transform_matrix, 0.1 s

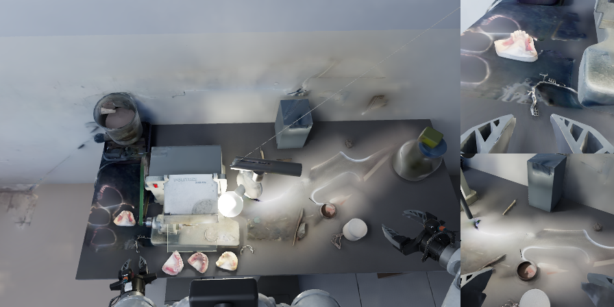R 260 -504 298, 69 41 -59, 50 -87 -1, 79. L 201 319 54, 80 18 -57, 21 -98 0, 31. Camera 32 -14 1251, 44 -1 -90, -2 -100 0
right matrix: 0.520 0.498 0.694 0.260 0.286 -0.867 0.408 -0.504 0.805 -0.013 -0.593 0.298; gripper: 0.079
left matrix: 0.559 0.213 0.802 0.201 0.119 -0.977 0.177 0.319 0.821 -0.003 -0.571 0.054; gripper: 0.031

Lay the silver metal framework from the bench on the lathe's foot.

left matrix: 0.556 0.231 0.799 0.213 0.130 -0.973 0.191 0.322 0.821 -0.003 -0.571 0.049
